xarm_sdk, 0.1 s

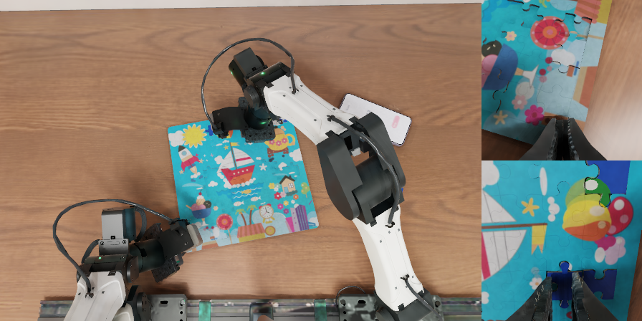R 397 24 21, 1 19 -98, 98 17 4, 14. L 138 157 20, 28 -60 -75, -90 -43 1, 0. Camera 27 30 890, 33 1 -95, 0 -100 -2
right.set_servo_cartesian([396.6, 24.5, 21.0, 177.5, -10.8, 100.1])
right.set_gripper_position(130)
left.set_servo_cartesian([138.1, 156.8, 20.2, 179.4, -41.1, -64.0])
left.set_gripper_position(0)

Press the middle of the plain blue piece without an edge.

right.set_servo_cartesian([383.5, -1.7, 60.1, 174.6, -11.8, 94.7])
right.set_gripper_position(316)
left.set_servo_cartesian([129.7, 162.9, 10.6, 178.7, -38.0, -63.2])
